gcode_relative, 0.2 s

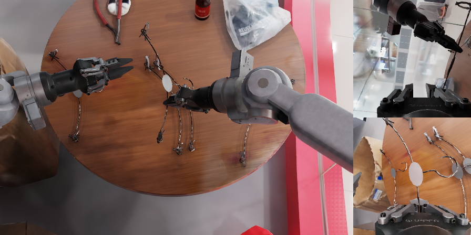R 508 75 164, 16 68 -71, 8 -73 -68, 3. L 547 166 254, 49 -87 -8, -16 0 -99, 24. Camera 100 -13 1036, 39 6 -92, 15 -99 0

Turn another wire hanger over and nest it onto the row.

T1 G91 G1 X6.0 Y-1.9 Z-16.2 A-12.1 B-2.5 C3.3 S0.0
T2 G91 G1 X-0.1 Y1.0 Z-1.9 A0.2 B0.2 C0.1 S25.0
